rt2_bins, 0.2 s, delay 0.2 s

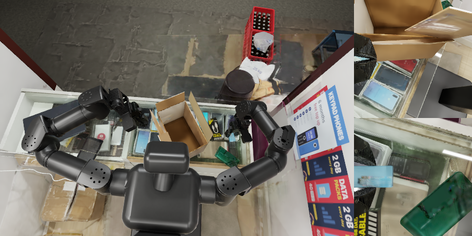R 370 -383 22, -12 1 -99, -27 96 4, 38. L 308 136 293, -7 -37 -93, -42 85 -31, 0. Camera -50 -42 1289, 38 2 -93, 7 -100 1

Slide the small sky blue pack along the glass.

0 128 129 126 128 128 128 187 128 128 128 128 128 128 255
